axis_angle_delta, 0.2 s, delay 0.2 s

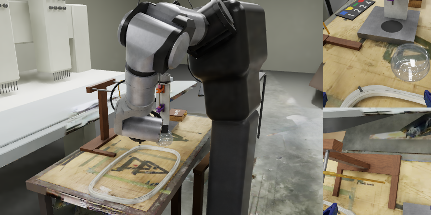R 386 -37 286, 45 51 -73, 30 -86 -42, 89. L 198 204 118, 47 -82 -34, -87 -49 -2, 96. Camera -344 993 497, 49 -82 -30, -86 -52 0

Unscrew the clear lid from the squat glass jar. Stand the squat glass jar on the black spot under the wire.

right position: -0.6 2.2 0.1; rotation: -0.31 0.89 -0.32 4.2; gripper: 8.8
left position: -0.2 -1.1 -1.1; rotation: -0.37 -0.04 -0.93 4.1; gripper: 9.6
